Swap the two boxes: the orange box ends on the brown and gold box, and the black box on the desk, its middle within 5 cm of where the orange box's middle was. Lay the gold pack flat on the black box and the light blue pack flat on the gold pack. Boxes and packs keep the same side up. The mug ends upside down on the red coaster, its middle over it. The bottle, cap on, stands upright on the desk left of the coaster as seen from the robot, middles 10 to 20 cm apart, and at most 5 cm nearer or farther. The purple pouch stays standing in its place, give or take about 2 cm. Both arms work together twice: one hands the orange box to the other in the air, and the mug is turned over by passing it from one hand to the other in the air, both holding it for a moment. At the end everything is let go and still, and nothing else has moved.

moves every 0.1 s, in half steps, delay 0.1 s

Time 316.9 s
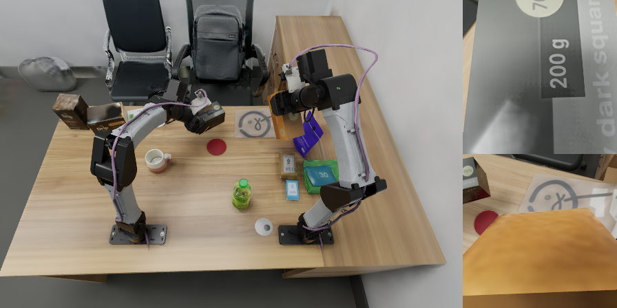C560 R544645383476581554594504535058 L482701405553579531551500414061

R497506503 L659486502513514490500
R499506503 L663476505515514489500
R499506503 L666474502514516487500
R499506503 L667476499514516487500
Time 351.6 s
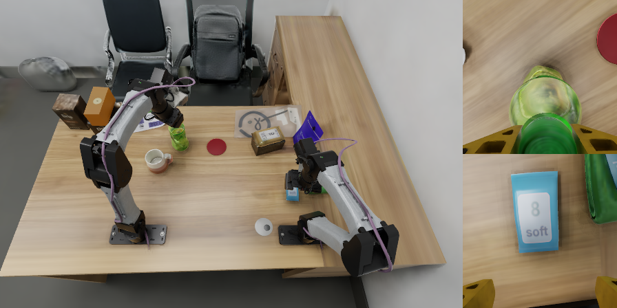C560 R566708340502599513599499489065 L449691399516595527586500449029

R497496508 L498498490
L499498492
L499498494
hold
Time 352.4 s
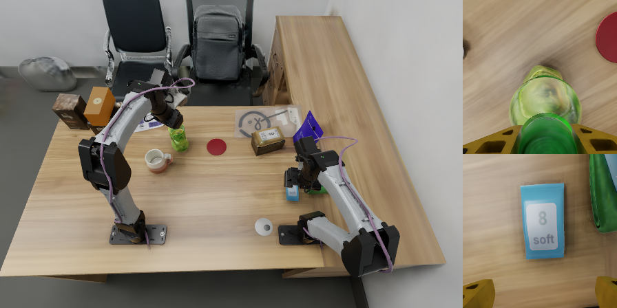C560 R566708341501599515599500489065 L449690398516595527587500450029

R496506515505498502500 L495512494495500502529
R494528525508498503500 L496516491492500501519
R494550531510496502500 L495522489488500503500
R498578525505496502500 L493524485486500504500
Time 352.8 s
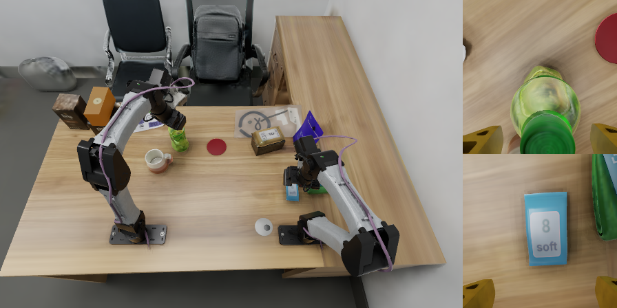C560 R565710344500598519599502489065 L449689397516595528587500450058

R500592520503494501500 L491522480485502505500
R502588519 L488508468481502506500
R504580518503496501500 L484494459479504507500
R503568516503498501500 L481470458484516507500
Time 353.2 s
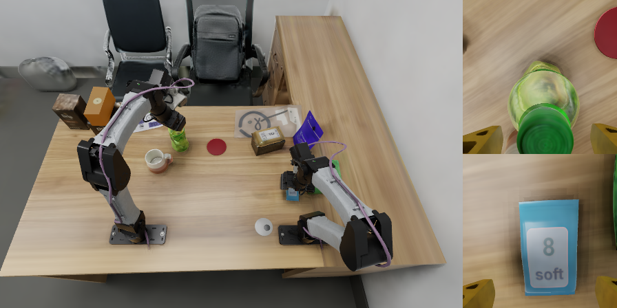C560 R565724345501599517600501491065 L448689395515596524587499450058

R502562510502498499500 L477454460488528508500
R503550501499498498500 L469464455490548511537
R506542493497498499500 L461480452489566514537
R504528494 L448512443482578519520
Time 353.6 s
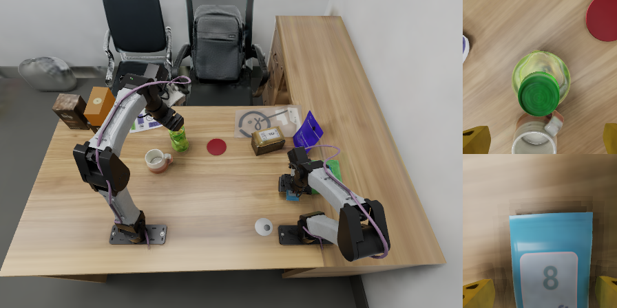C560 R565731346501599516600501491065 L445681391515596524577504437093

R505520491 L444532440477586522500
R506514493 L444544435475592522500
R507514490 L444552431473596523500
R506514489495498498495 L443554433474596525500
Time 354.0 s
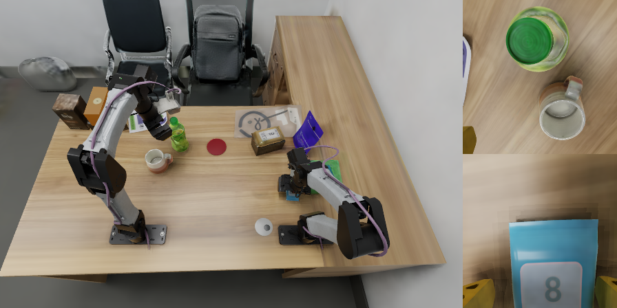C560 R565732346501599517600501491065 L438683386512598515552507415094

R505514487495498498495 L440550440477594526500
R505512487495498498490 L445550450482582523500
R505506491497500499490 L449552455483570521500
R503502497500500500490 L462554465484550514500
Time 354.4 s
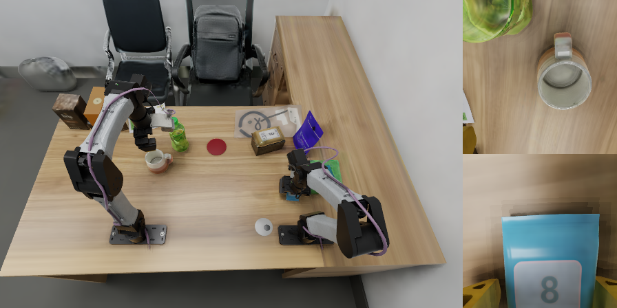C560 R566733345501599515600500492053 L429689378503600505509505401094

R500500500500500500490 L474552477487534510500
R500500500500500500490 L484542483489520505500
R500500500500500500490 L489532485488512503500
R500500500500500500490 L491522489489508500500
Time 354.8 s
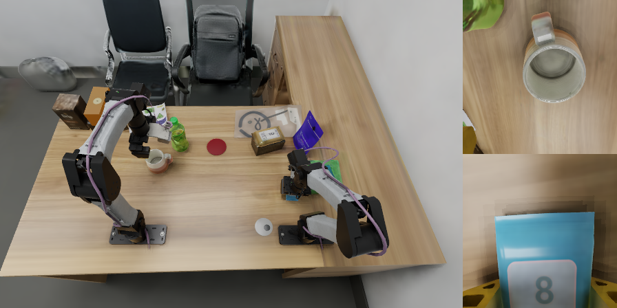C560 R566733345501599515600500492046 L427694375500600504496504400094

R500500500500500500495 L492518488487506501500
R500500500500500500495 L492518486487504501500
R500500500500500500495 L493518484487502501500
R500500500500500500505 L493518484487502499500
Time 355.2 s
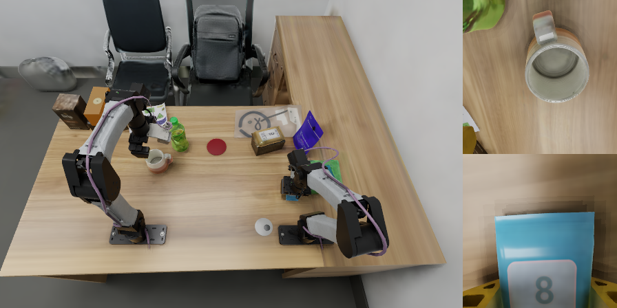C560 R566733345501599515600500492046 L427694376500600505495505400094

L493518484485502500500
L495516485487502499500
L498514486487502499500
L499514487489500500500
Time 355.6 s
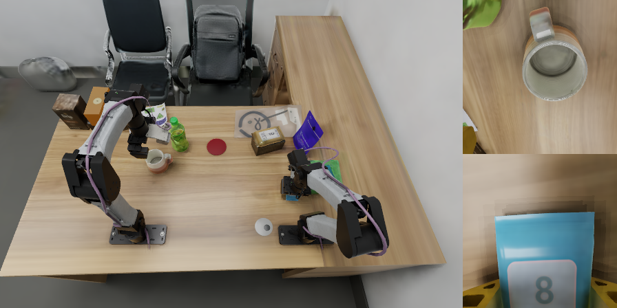C560 R566733345501599515600500492046 L426695375500600503494503400094

L500512491491500500500
L502506495
hold
hold
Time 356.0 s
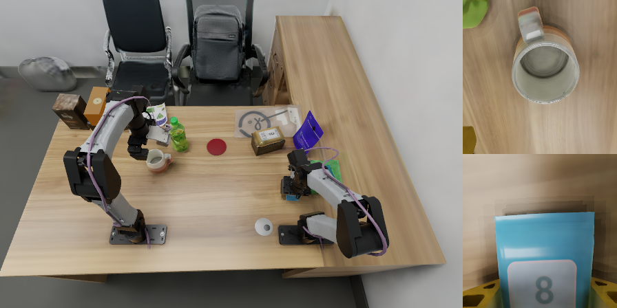C560 R566733345501599515600500492046 L425697374499600498494498400094

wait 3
R498496496 L502502510504498498500
R499492492498500501500 L504508518508498499500
R498478486495498498500 L504530523510496498500
R496466477490498498500 L503552527513494499500
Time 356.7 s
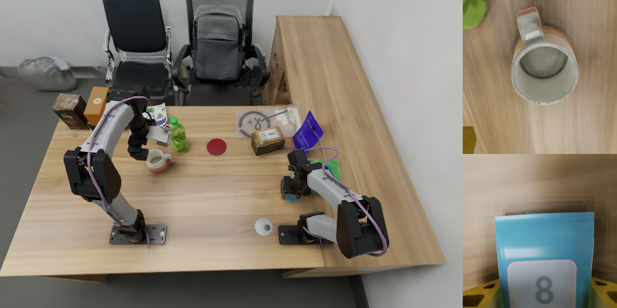C560 R566733344501599514600500492046 L426698374499600499494499400094

R493438485493504499500 L502570519508492499500
R490414498497512499500 L502574519508492499500
R485394524503532501500 L502566519511494500500
R480388542504550500500 L503562521511494500500
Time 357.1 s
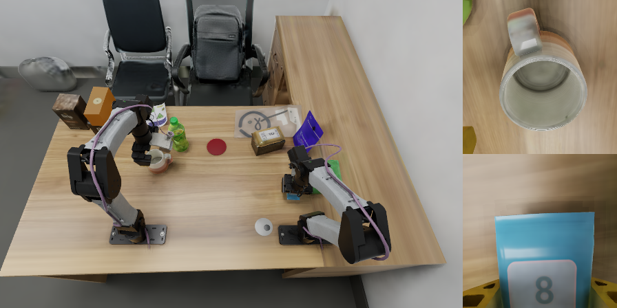C560 R564722345501599513599501489046 L426710373499600497495497400094

R473394567501570497500 L504556523511496500500
R467402583496584495500 L504554523511496500500
R462416596493594494500 L503550516508496499500
R462424601495600494500 L502546510504496500500
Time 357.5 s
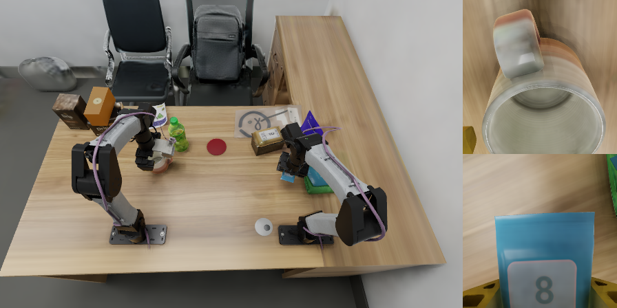C560 R557706360505599513591501458046 L425719373499600497496497400094

R462436601495602494500 L502530510
R464446595494604492500 L502518510
R463462598495598494500 L502508510506498499500
R461474599495594494500 L502504510
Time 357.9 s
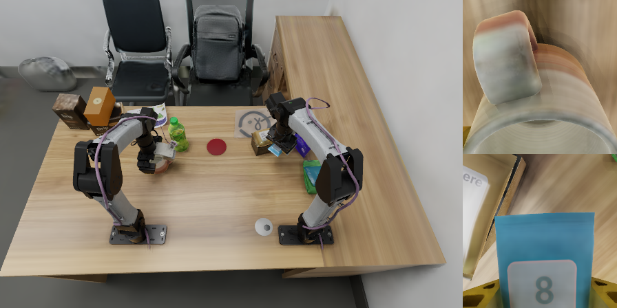C560 R548697382510599510562502422046 L425722372499600497496497400094

R463494594500576496500 L501504508504498500495
R466510586503560497500 L501502508504498500495
R482530548502538495500 L501502508504498500490
R491538524499524494500 L501502506504498498490
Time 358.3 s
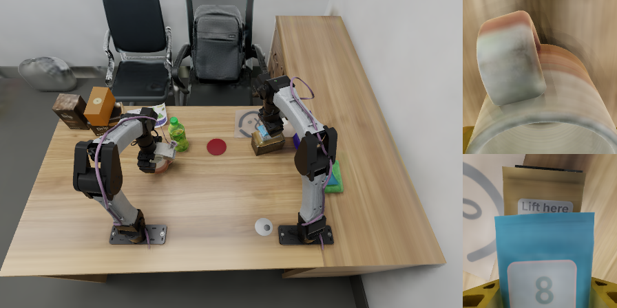C560 R541699399510599508536504407046 L426722373499600498496498400087

R501542502497514493500 L502502504502498499490
R503544497497508493500 L501500502502498499490
R506544493496506491500 L501500502500498500490
R506536495496504491500 L501500502500498500490
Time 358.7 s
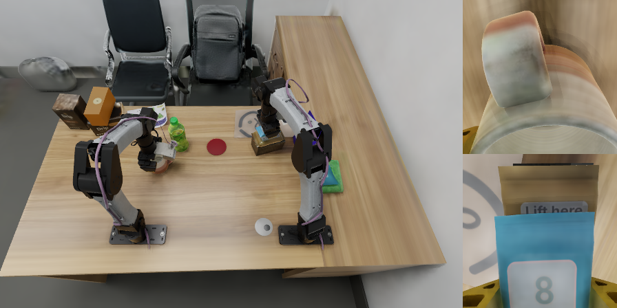C560 R541705398512599505531501405046 L426723373499600498497498400078

R511524500499504492500 L501500502500500500495
R516522501497506493500 L501500502500500500495
R518518501497506493500 L501500502500500500495
R514512502499506492500 L501500502500500500505
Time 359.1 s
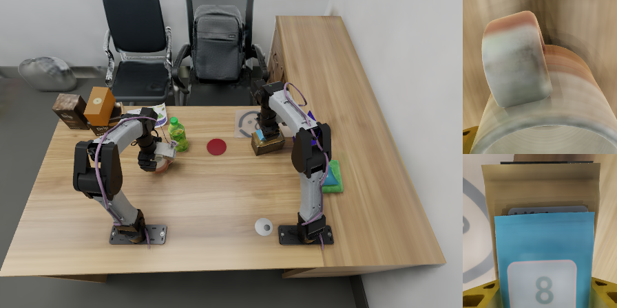C560 R542707398512599504531500405046 L426723373499600498497498400078

R512510501499504492500
R513510501497504493500
R513510499497504493500
R513510499497504493500
R510508498497504493500
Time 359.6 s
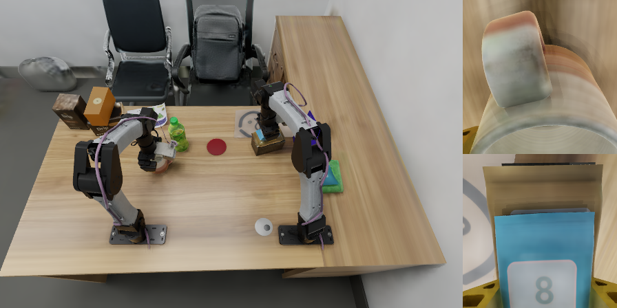C560 R542708398513599504531500405046 L426723373499600498497498400078

R507506497498504495500
R507504497
R505504498
R505504496
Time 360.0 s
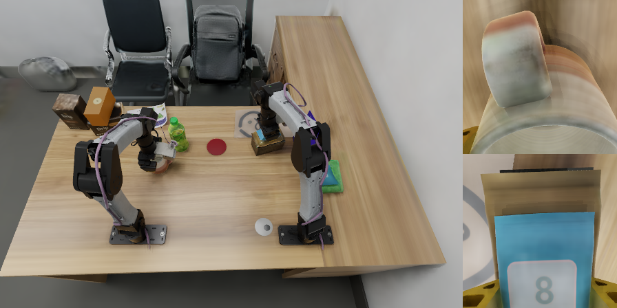C560 R543708398514599504529500404046 L426723373499600498497498400078

R503502497
R503502497
R503502497
R503502497
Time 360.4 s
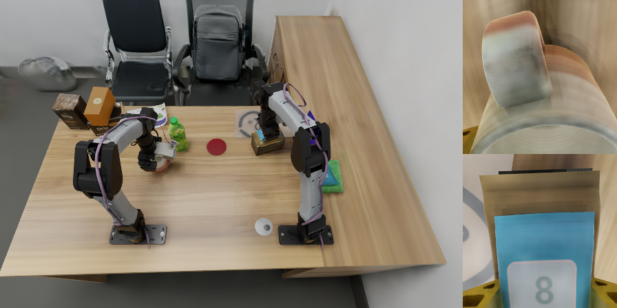C560 R543708398515599504529500404046 L426723373499600498497498400078

R503502497
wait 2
R496496502501498502530 L500492496500500500490
R492492506504498505530 L502484490
R487490510507498506520 L500468480496500500490
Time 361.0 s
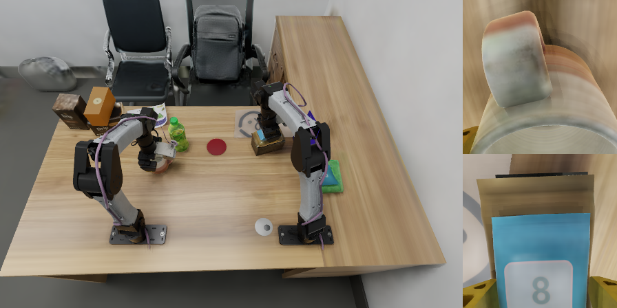C560 R543708397516599503529498404065 L426723373499600498497498400078

R482488519510498508500 L499452470493500499490
R482484515509498509500 L496426462491500500490
R484482509506498508500 L498402461493500499490
R483468501503500507500 L507382477506498495490
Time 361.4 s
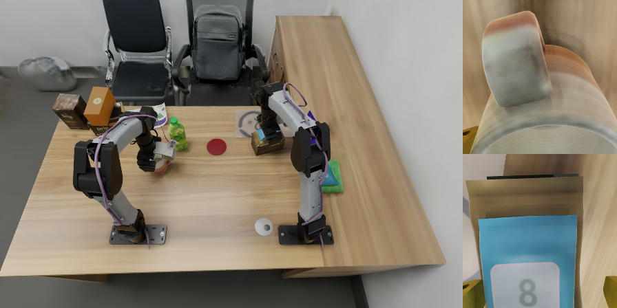C560 R544708397517599502529497404076 L425718371499600494497494400078

R482454495501500506500 L516372491517494490490
R463432491502496519500 L534384493531486477490
R442418489502494530500 L548398494544480467490
R410412481500488553519 L566420472552478454490
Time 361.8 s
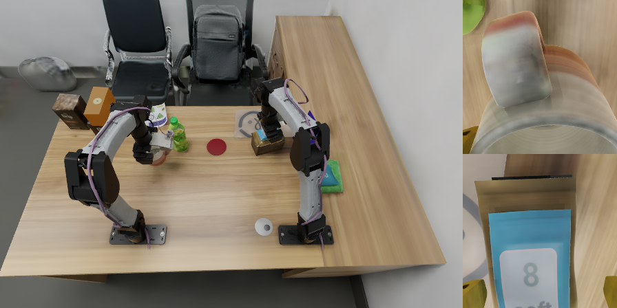C560 R543702397514599501529497404076 L428702373506600507503507400078

R383412474497482570519 L580436459557478446490
R364420456490478584510 L595442461558480434490
R353422448486474590500 L602436478563484425490
R349418443486470594500 L615414507574492411490
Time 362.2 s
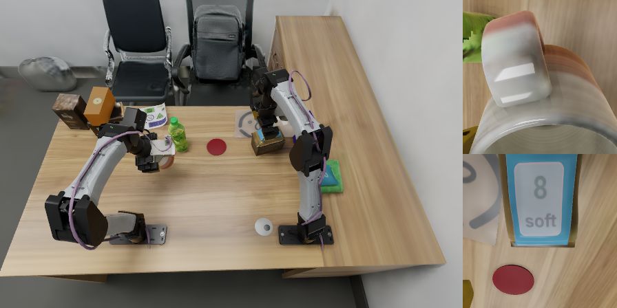C560 R529693393486599495533500406094 L439697362527591531517527405078

R346404447490470599500 L626392522581498402490
R346396451494470602500 L635372535585512393490
R349390457494472604500 L640356542589526387490
R359404461497476596500 L628380550576532397490
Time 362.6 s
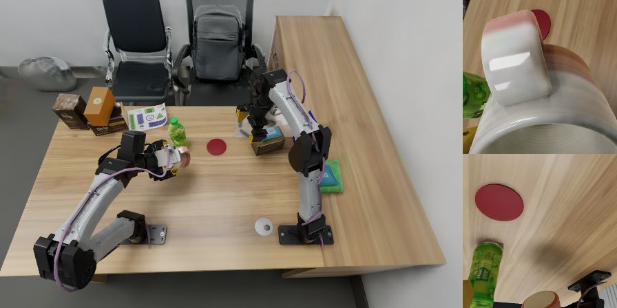C560 R511686386451585482540504408094 L455694362559561552533541415078

R370420460499478584500 L619402549565536407490
R394442460501482565500 L599442545546532427490
R414448465505488550500 L583478537529528443490
R441444472509492540500 L560470526525520458490
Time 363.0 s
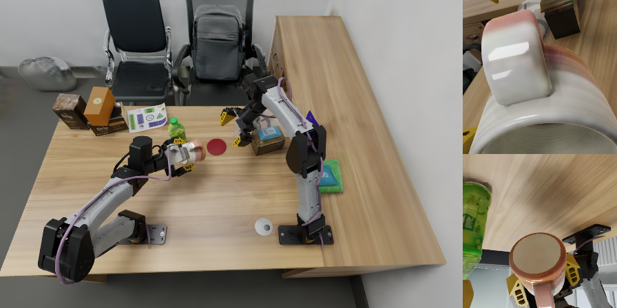C560 R497688380434570471545505411094 L468699368578539549537534414078

R458438480510494533500 L538444516530514469490
R469432490513496529500 L524404513541508475490
R474432492514496526500 L519398513545508478490
R476432491514496526500 L515414509536506483490
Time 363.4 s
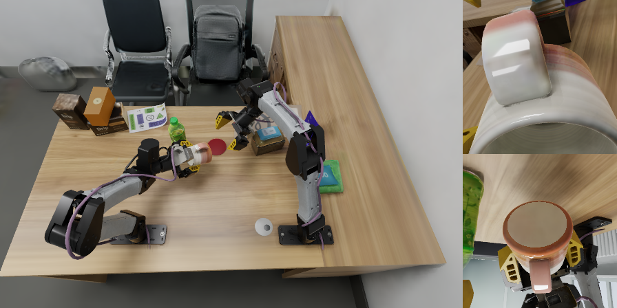C560 R495689379433567470545505411094 L471702369582534547537531412078

R477434488514496526500 L513424505533506485490
R477434488514494526500 L511428504531506486490
R477434488513494525500 L511428504531506486490
R479440492513496523500 L511434504530504489490
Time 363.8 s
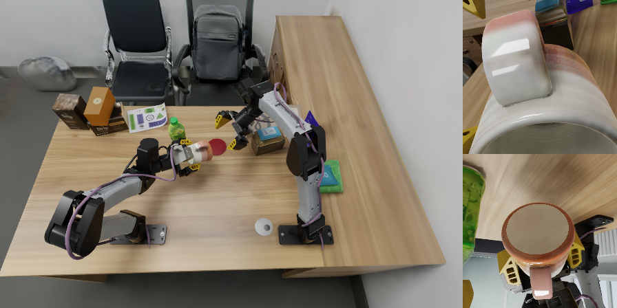C560 R495687379431566471545508411094 L471700369583531547537532413078

R484456494508496518500 L509446505524504491490
R490474498505498511500 L505464506517502494490
R496494502 L501480506509500496490
R499502503 L499488507505498498490
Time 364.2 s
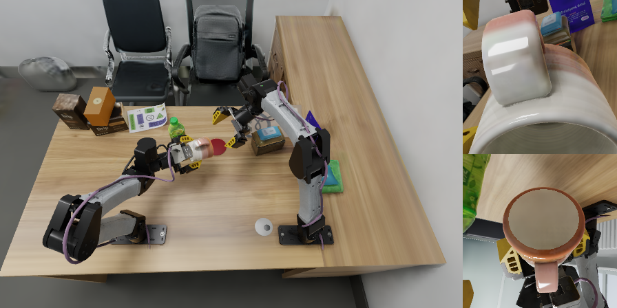C560 R492680377426561472545515412094 L473693369585523547536539415078

R499504503 L499492507
R501506502 L498498505
R501506502 L497500503
R501504502 L497502503
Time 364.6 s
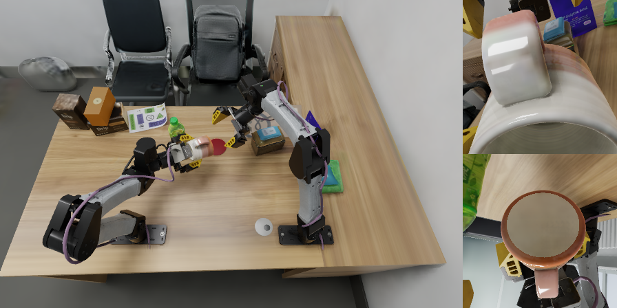C560 R492680377426561472545516412094 L473692369585521547536540416078

R501506502 L497502503
R501504502
R501504502
R501504502
R501504502
R501504502
R501504502
R501504502
R501506502
R501506502
R501508502
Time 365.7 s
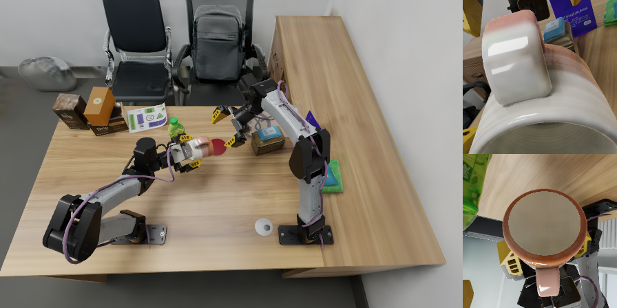C560 R492679378425561473545516412094 L473692370585521548537540416078

R501506502
R493506508500504500500
R482504513502506504500
R469512503500506504500
R456522491500506504500
R454532481
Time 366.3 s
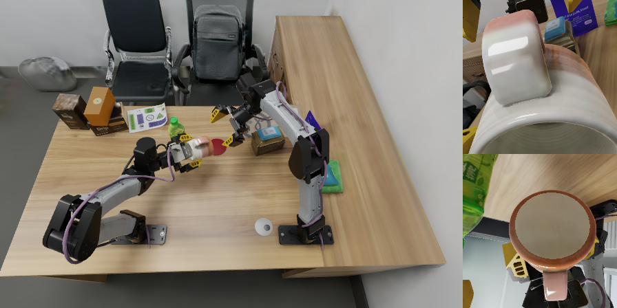C560 R489682378425560474543515411094 L473692370585522548537540416078

R454524481
R457510487505504506500
R458502490508504507500
R460502490508504507500
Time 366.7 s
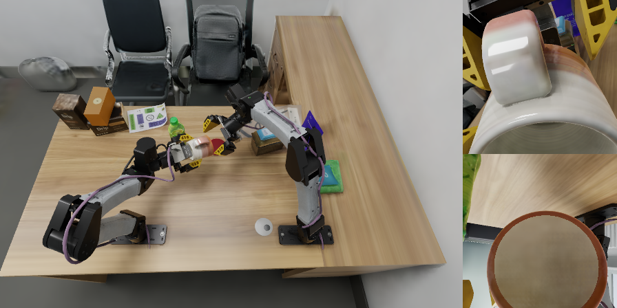C560 R482690375426561472543512411094 L473692370585522548537540416078

R460504485507502506500
R468502484506502504500
R476500485504500505500
R487496491
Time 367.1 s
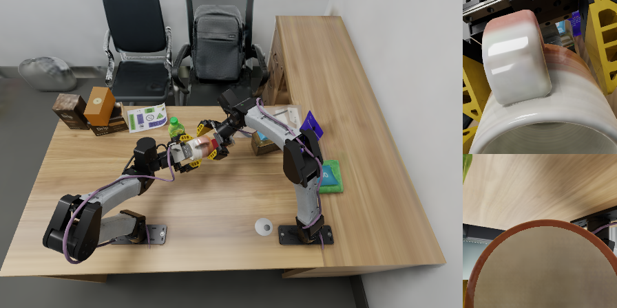C560 R476693372426561472544512411094 L473692370585522548537540416078

R496492495
R499490498
R500488496
R500488496503500503492
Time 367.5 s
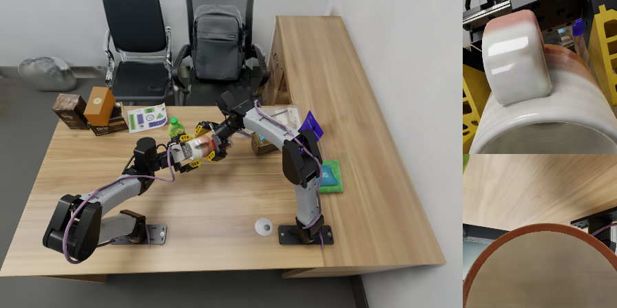C560 R475694372425560472543512411094 L473692370585522548537540416078

R502488495503500503492
R502486495503500503484
R500486496503500503484
R501484497503500503484
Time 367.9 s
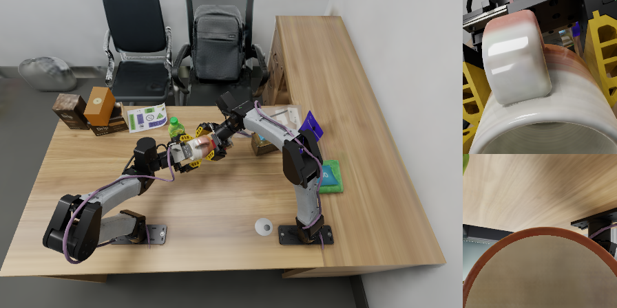C560 R476694371425560472543512411085 L473692369585522547536540416078

R499486498503500503492
R499488498503498503492
R497490499502498504492 L498504501
R497492499 L498506501
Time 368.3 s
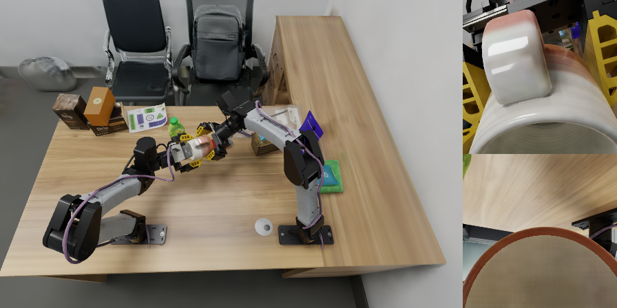C560 R476694371425561473542513410085 L473691369586521547536541416078

R497492499 L498506501
R497492499 L498506501
R497492499 L500506500
R497492499 L500506500
R497492499 L498506501
R497492499 L498506501
R497494499 L498506501
R497494499 L500504500
R497494499 L498504501
R497494499 L498504501
R497494499 L498504501
R497494499 L500504500
R497494499 L499504498
R497494499 L498504501
R497494499 L498504501
R497494499 L498504501
R497494499 L499504498
R497494499 L499504498
R497494499 L499504498
R499496498 L497506499
R499496498 L499506498
R499496498 L499506498
R499496498 L499506498
R502500504499502498490 L503508492499504503517
R507504510499506494490 L507510486499508503517
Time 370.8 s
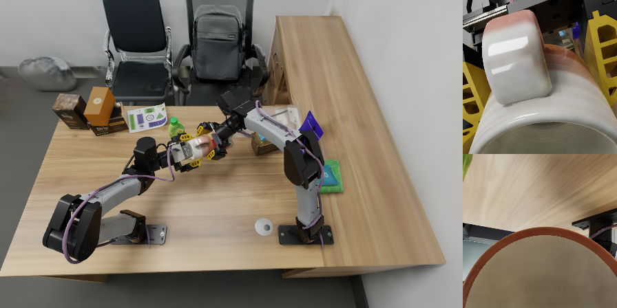C560 R476693371425560473543514411085 L473691370585521548537541416081

R508506512499508492490 L507512481501510502513
R515516518499512487490 L509512476502514504500
R520522520496512486490 L507514473499516503500
R525524522496512486490 L506512471499518503500
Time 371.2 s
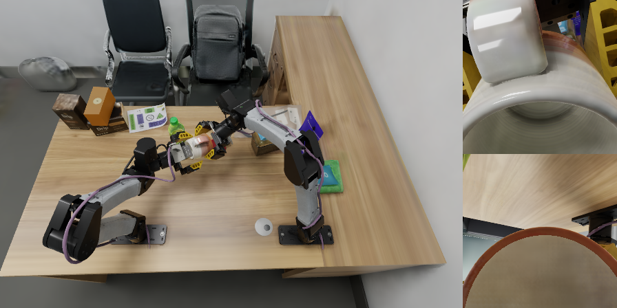C560 R475692371424559473544516411085 L473692370585522549538541417094

R538530525497512484490 L495516454495522504500
R547534527498510481490 L485518439491526504500
R563546533506508469490 L461510423490526502500
R571556536513506457490 L448504414491526500500
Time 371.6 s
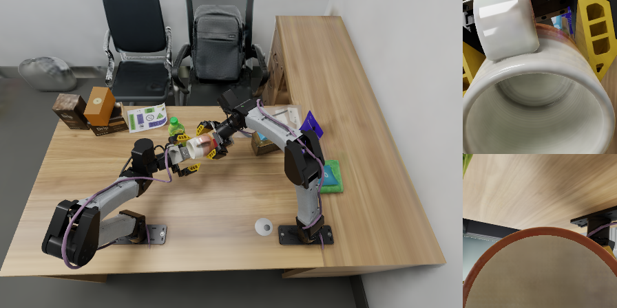C560 R477692372425560473544516412085 L470692367585523547536539415094

R568560544532498439490 L439496424490518498500
R564570548545492425490 L440492435489512496500
R560576560557490413490 L449488460482504495500
R561588567560490405490 L456478480480496494500
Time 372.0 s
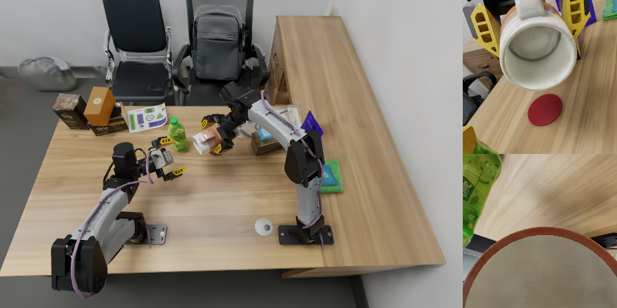C560 R482689379437577487552529420085 L455689362582523552542537417094

R563590570565492400490 L471462494481496493500
R569582580569494401490 L478456499486494493500
R573570588574496401490 L487464499489498494500
R572556597578498401490 L490470498490498493500
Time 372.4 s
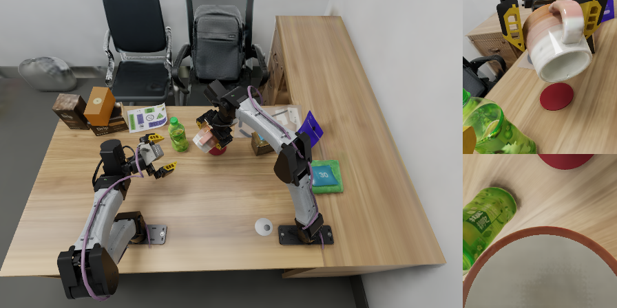C560 R483693385465593510571534438085 L449684365577525558551531420094

R567546599581500404490 L496478495494502496500
R563538599584500405490 L501484493497504497500
R561530600587502406490 L507488490498508496500
R556520604592502408490 L508488488499508498500
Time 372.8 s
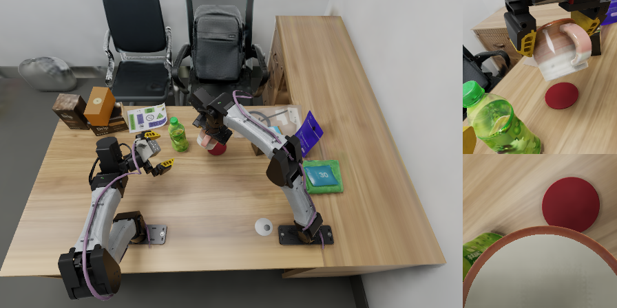C560 R484694391491591541587527458085 L447682365575526560554529421094

R554530594586506413490 L508488488501510497500
R551536582581508417490 L508488488501510497500
R548546566568510432490 L508488490502510499500
R546556554556512444490 L510490489504510498500
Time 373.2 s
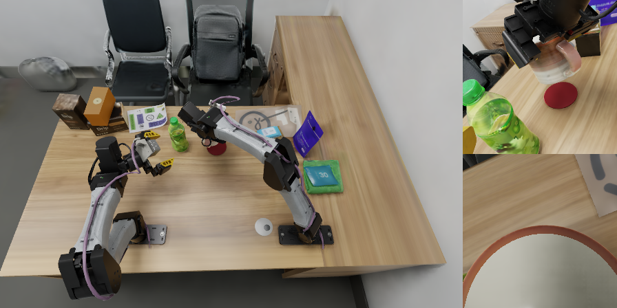C560 R485699397510575565596511473085 L447681365576526560553527420094

R547560545543516459490 L507494492504508498500
R547558540536520468490 L506498495
R545554537534522474490 L503500497
R546558534530522473490
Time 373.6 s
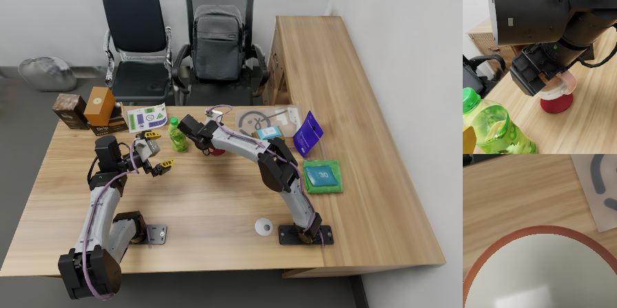C560 R486707399513570570597506477085 L448680364578525557551528419094

R548560529527522472490
R549562526524522471490
R549558522523520472490 L499504503
R546554519521518473490 L498504501
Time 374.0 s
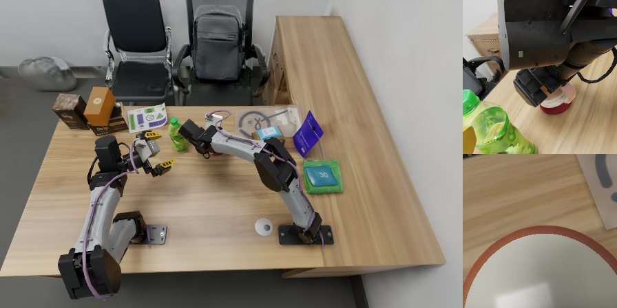C560 R486714399513569571597505477085 L448680364578525557550528418094

R533552509512512479490
R521552502506506484490
R523548503508508483490 L499504503
R531542506509512481490 L499504503
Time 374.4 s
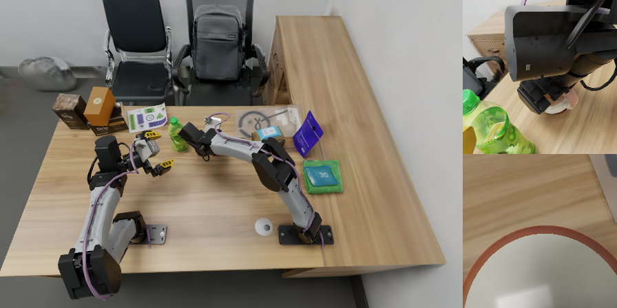C560 R483717397509572569598506480085 L448680364578525557551528418094

R539536513514516478490
R546532519516518477490
R547532521516518477490
R547530521516518477490
